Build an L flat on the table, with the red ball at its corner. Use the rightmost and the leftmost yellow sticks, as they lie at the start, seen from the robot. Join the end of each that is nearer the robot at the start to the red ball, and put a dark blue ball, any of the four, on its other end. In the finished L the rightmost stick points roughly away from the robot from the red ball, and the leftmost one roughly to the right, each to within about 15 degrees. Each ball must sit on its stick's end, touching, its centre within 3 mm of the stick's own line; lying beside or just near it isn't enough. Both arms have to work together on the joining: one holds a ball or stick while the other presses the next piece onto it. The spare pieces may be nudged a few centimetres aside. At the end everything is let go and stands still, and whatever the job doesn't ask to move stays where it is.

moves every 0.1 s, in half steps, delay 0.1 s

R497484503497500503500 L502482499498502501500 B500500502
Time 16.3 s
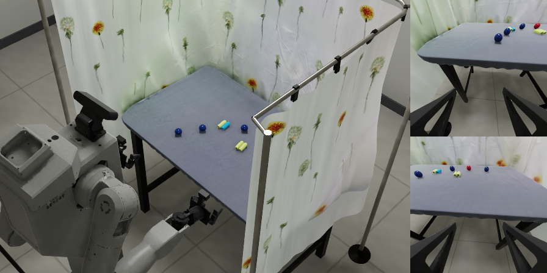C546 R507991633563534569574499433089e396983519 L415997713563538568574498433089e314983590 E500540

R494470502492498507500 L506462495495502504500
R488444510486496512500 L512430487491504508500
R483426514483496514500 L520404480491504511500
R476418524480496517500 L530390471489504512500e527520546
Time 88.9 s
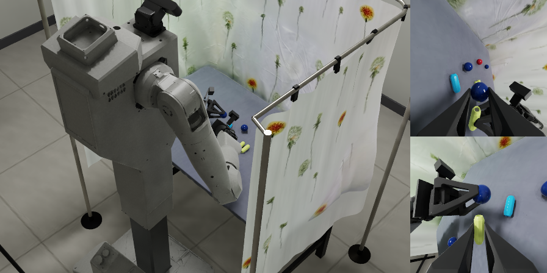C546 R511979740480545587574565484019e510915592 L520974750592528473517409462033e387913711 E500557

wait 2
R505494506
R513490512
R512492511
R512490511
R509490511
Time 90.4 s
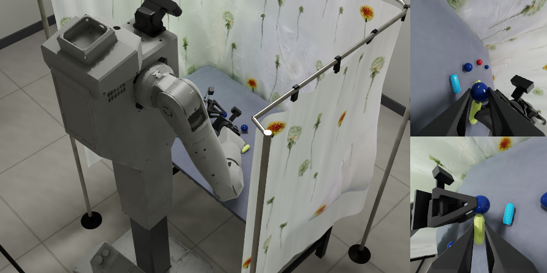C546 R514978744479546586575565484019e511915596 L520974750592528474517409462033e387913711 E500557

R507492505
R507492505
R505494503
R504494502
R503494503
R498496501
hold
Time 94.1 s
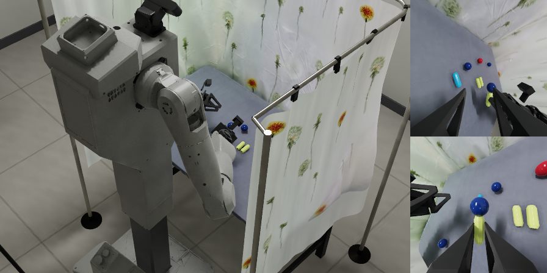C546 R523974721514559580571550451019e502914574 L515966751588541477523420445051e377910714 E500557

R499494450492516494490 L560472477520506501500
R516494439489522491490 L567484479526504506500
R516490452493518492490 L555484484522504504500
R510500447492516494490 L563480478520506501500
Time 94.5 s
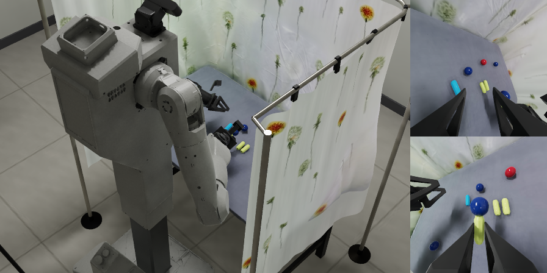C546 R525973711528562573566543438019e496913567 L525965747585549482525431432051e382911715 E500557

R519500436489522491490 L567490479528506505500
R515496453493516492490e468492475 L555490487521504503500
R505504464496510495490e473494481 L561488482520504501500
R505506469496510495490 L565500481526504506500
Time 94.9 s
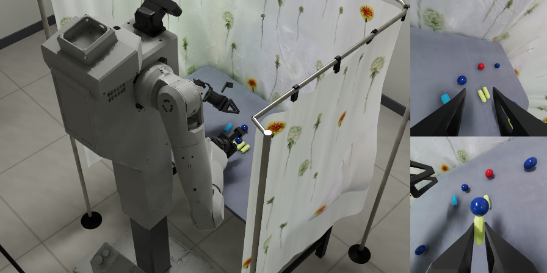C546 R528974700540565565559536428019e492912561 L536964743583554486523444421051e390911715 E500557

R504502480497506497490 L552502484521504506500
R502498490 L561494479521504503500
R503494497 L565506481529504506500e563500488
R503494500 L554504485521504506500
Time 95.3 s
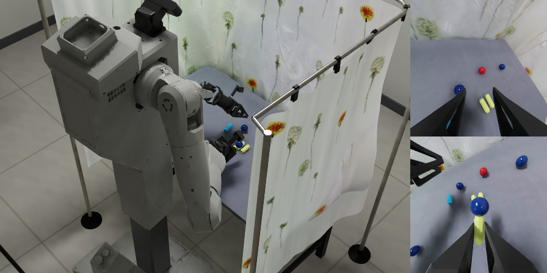C546 R528976697542566563558534426019e490912559 L545966740579560494524460411051e399912715 E500557

R501494502 L560504475518504503500
R501494502 L563514475526506506500
R503494500 L550512488524504506500
R501494502 L555510481520504504500
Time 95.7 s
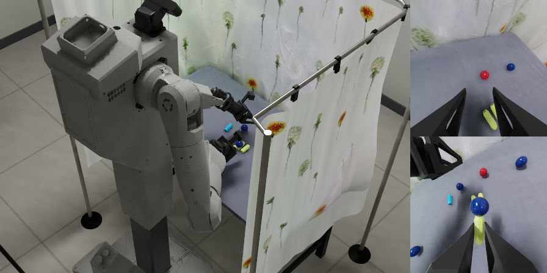C546 R528975697542565563557534426019e490912559 L555971736576565502523477405051e410911713 E500557

R501496502 L554518483522504504500
L545520488521504506500
L538514483513504502500
L531516489510502499500
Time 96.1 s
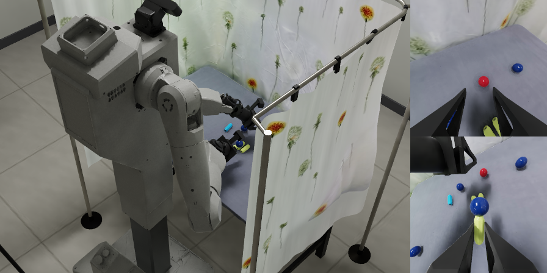C546 R528975697542565563558534426019e490912559 L564976733573567509520491403051e420910711 E500557

L524518495508500501500
L519514494507500502500
L518508493
L518502493504502499500
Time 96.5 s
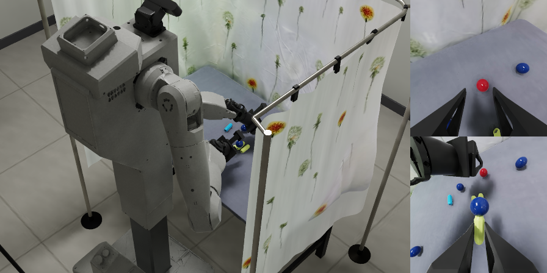C546 R528975697542565563558534426019e490912559 L567981732572568512520496402051e425909709 E500557

L515502495
L512506495
R500496500 L512506495
R500496500 L512504495503500500500
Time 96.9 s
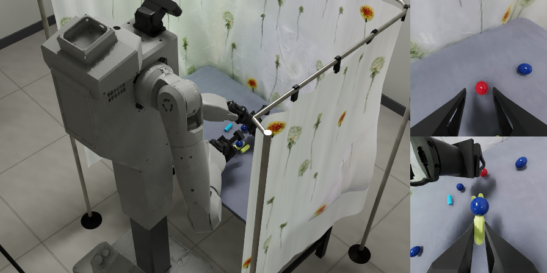C546 R528975697542565563558534426019e490912559 L568983732572568513520498402051e428909708 E500557

L509498495
L509494495
L506492498
L504494499
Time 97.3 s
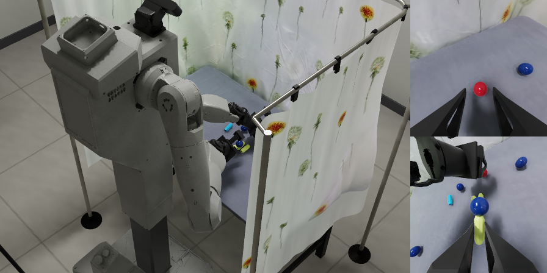C546 R528975697542565563558534426019e490912559 L569984731572568514520499402051e429909708 E500557

L504494499
L504494499
L504494499
L502494499
L502494499
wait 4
L503506500
L508512501
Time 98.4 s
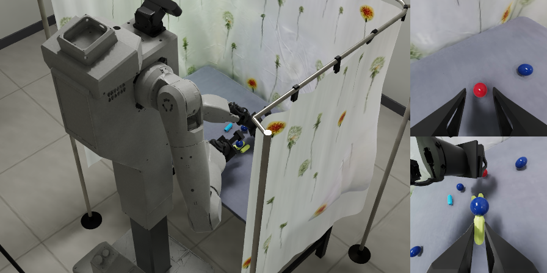C546 R528975697542565563558534426019e490912559 L570984731572567514520499402051e430908707 E500557

L510520499
L512520495
L510518496
L506508498
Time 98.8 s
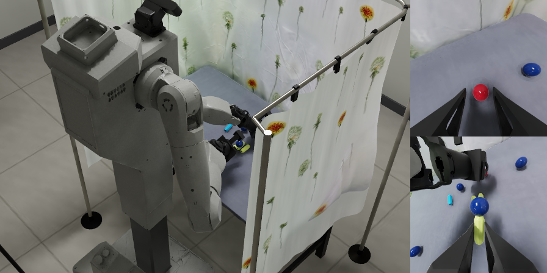C546 R528975697542565563558534426019e490912559 L571988731572567514520499402051e433908706 E500557

L504504499
L503506500
L502512499
L502512496
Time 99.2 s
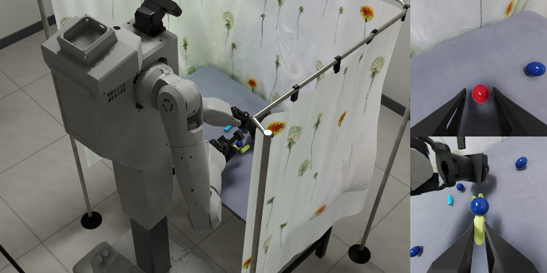C546 R528975697542565563558534426019e490912559 L572990731572567514520499402051e436907705 E500557

L502508496500500500468
L502506499500500500468
L503500500499500498480
L500500500498500501486
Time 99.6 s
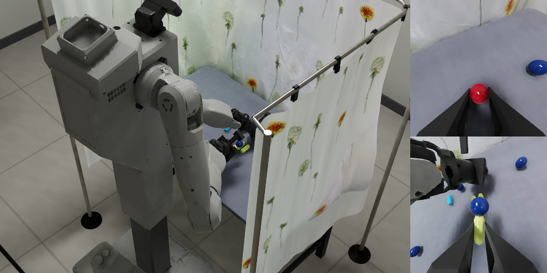C546 R528975697542565563558534426019e490912559 L572992731573567515520499402033e437907704 E500557

L500500500498500501486
L500498500498500501486
hold
hold
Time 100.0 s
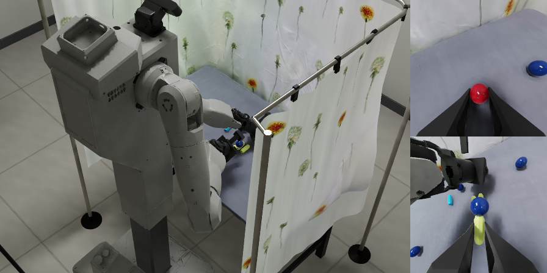C546 R528975697542565563558534426019e490912559 L572992731573567514520499402033e437907704 E500557

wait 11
L500484500
L500472500
L489448499496496495490
L471438504493490495490
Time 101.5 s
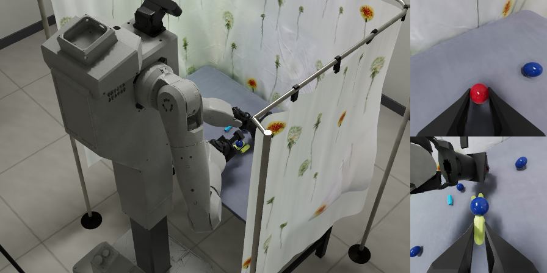C546 R528975697542565563558534426019e490912559 L573988730572568513520498402033e435907705 E500557

L444452506490484495490
L426470500488480495490
L429486495488484495490
L428496491486484496490
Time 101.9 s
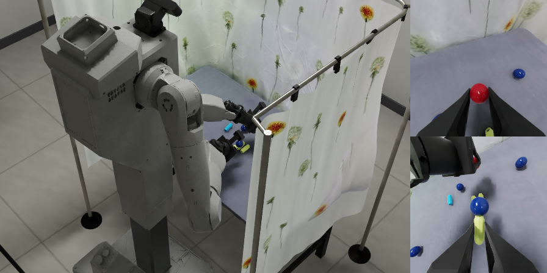C546 R528975697542565563558534426019e490912559 L564978731574566517530490405033e421912705 E500557

L427494495486480496490
L428488496488480495490
L424494492486482493490
L420502493485482495490
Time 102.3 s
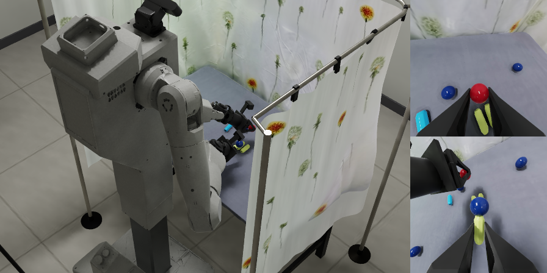C546 R528975697542565563558534426019e490912559 L551977730573565520542480411033e407916700 E500557

L419504496486480496490
R501496502 L419502496488480495490e430510447
R501496504500502503490 L423500493486480493490e432508443
R500496506 L421504489485480495490
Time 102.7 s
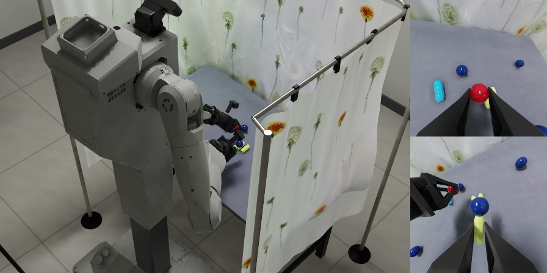C546 R528975697543565563558534426019e490912559 L536977731572565523553470421033e393919692 E500557

R502496517501502510490 L423508485485480495490
R501498528502502517490 L421508491486480493490
R505496533504502517490 L424506497488480495490
R506500540504504520490 L425512496489482496490
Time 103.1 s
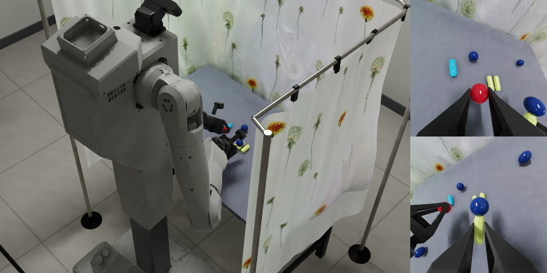C546 R529975700539568562554538425019e490913562 L521978729572565526561459432033e381919683 E500557

R502506546504504526490 L425514493489484496490
R501504547504504526490 L432514495492486497490
R502502557506504529490 L443520499496490498490
R501510565506504534490 L455524500496494498490
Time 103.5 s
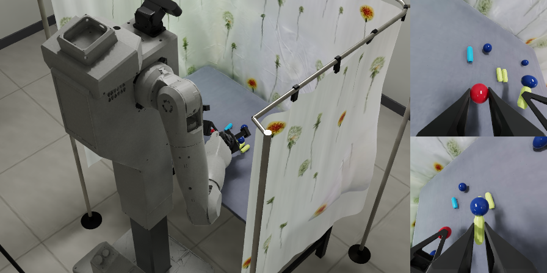C546 R530977707528573563544548424019e489916571 L508981728570565529567454442033e371918677 E500557

R501512571506506537490 L482520500
R502510575506506537490e485516587 L502516509
R496512575507506539490 L513510509
R491516572507506539490 L518500508
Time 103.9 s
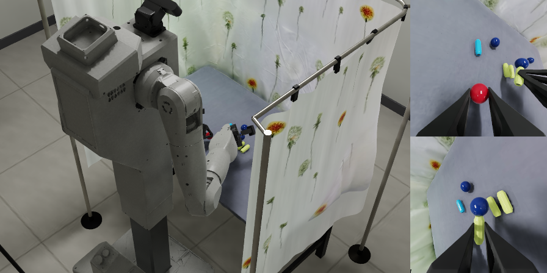C546 R531981719511576564527559424019e488919584 L504986728570566529568453444033e369918675 E500557

R492508546504502523490 L513496502e513500491
R489508536503502516490 L508494501e508500491
R485512534503502516490 L504496499
R485518532502502517490
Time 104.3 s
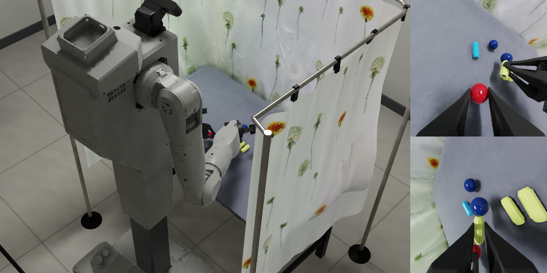C546 R529985728500576566515565425019e487920595 L507985728571565529567452444033e371918675 E500557

R482506529504502510490 L498498504
R480500520502500506490 L498498504
R481504511 L498498504
R487504506
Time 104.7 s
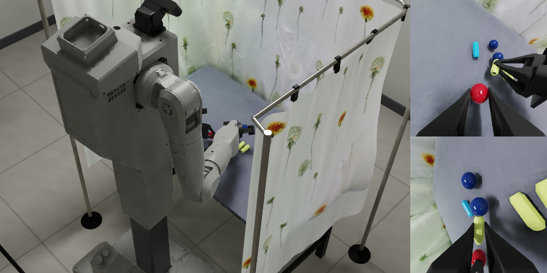C546 R526987732496575566511566426019e486921600 L506986728570565529567452444033e371918675 E500557

R485500505
R484496503
R483496502
R483498499
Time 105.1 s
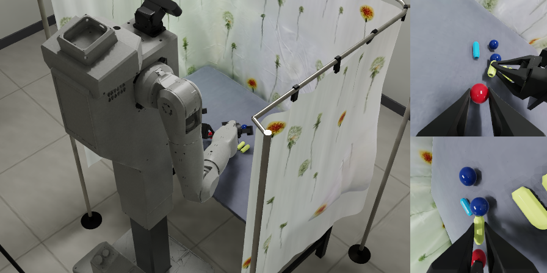C546 R524988732496575566510566426019e485921600 L506986728570565529567452444033e371918675 E500557

R486498499
R490496501 L500496500
R494494502 L502496499
R495494504
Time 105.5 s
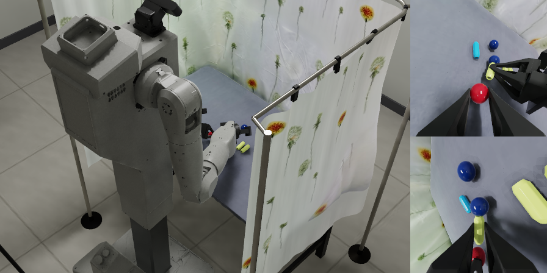C546 R522988732495575566510566426019e484921599 L506986728570565530567452444033e371918675 E500557

R497496503
R497496503
R497496503
R498496501
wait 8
R490500501
R480500501
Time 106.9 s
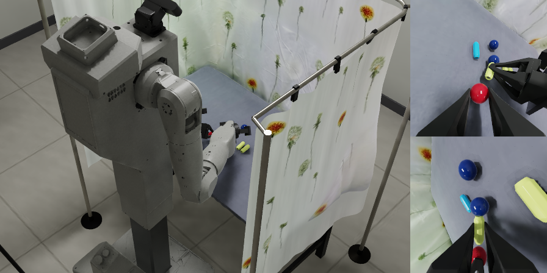C546 R522988732495575566510566426019e483921600 L506986729570565530567452444033e371918675 E500557

R482500500
R482500500
R486500499
R487498500
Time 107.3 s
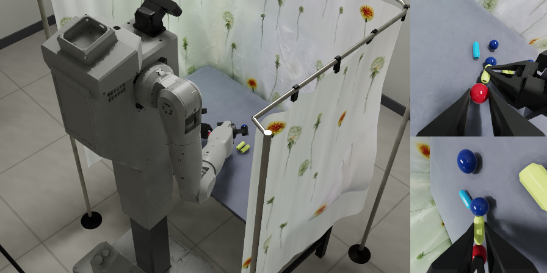C546 R519989732495575566510566426019e482921599 L506986729570565530567452444033e371918675 E500557

R486496499
R483494496
R485494495
R483496496
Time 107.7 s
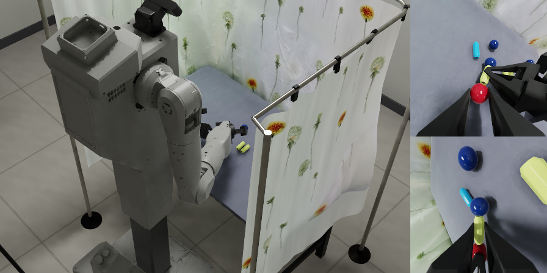C546 R518988732496575567510567426019e481921598 L506986729570565530567452444033e371918675 E500557

R485498497
R489498499
R492498499
R492498499
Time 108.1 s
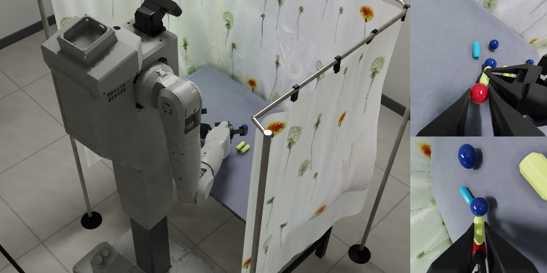C546 R517988732496575567510567426019e480921598 L506986728570565530568452444033e371918675 E500557

R493498501
R493498501
R496496501
R496496501
R497496500
R497496500
R497496500
R497496500
R497496500
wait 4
R498496501501500502509
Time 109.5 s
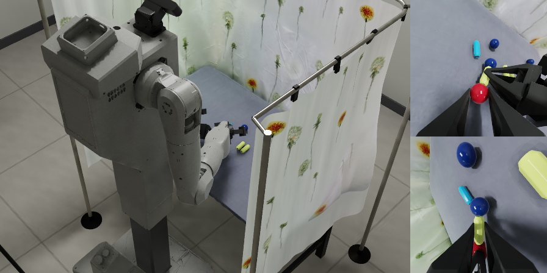C546 R516988731496575566510566426019e480921598 L506986728570565529568452444033e371918674 E500557

hold
hold
hold
hold
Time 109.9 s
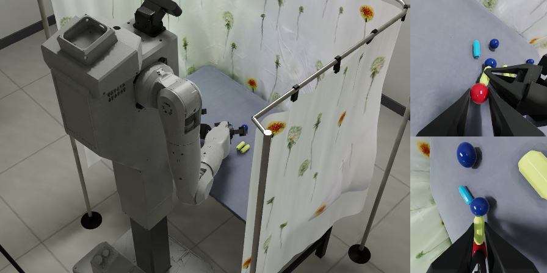C546 R516988731496575566510566426019e480921598 L506986728570565529568452444033e371918674 E500557

R498498501500500500514
hold
R507498499499502498495
R517500496497504497488
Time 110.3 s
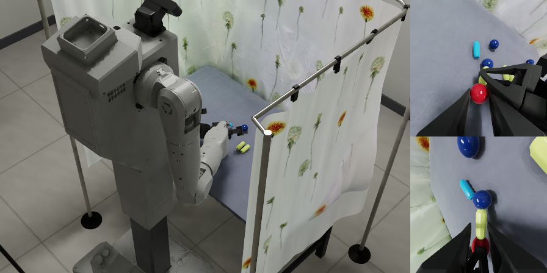C546 R513988732493574567510567427029e479921598 L506986728570565530568452444033e371918675 E500557

R516500497497504497493
R511498498
R509498498
R507498499
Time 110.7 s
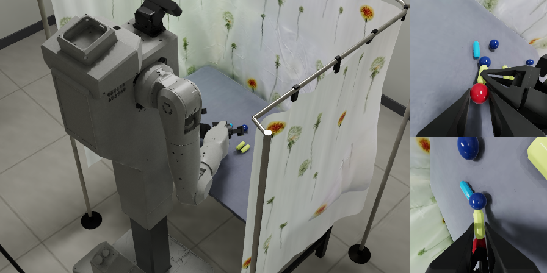C546 R514988732494574567510567426020e479921598 L506986728570565530568452444033e371918675 E500557

R504498499
R504496499
hold
hold
